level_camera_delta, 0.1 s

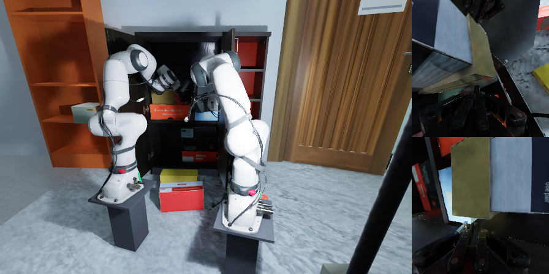R 78 238 1498, 10 42 90, 12 -91 41, 15. L -124 247 1565, 59 75 29, -35 56 -75, 1. Camera 921, 0 33 94, 100 -1 0

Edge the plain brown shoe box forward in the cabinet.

R491508513499500498499 L505498501501499500499
